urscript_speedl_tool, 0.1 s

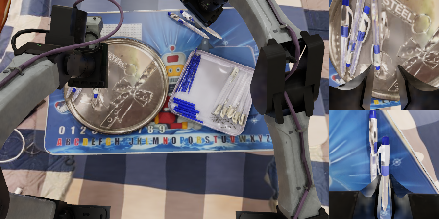R 84 714 480, -39 88 26, 57 1 82, 11. L -177 677 290, 11 91 40, 99 -8 -10, 37. Camera 733, -1 95 30, 100 2 0

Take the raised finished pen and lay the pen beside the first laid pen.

speedl(in_tool([0.006, 0.000, -0.001, 0.00, 0.03, -0.01]), a=5) # right
rq_move(232) # right
speedl(in_tool([0.005, -0.006, 0.002, 0.00, 0.00, 0.00]), a=5) # left
rq_move(148) # left
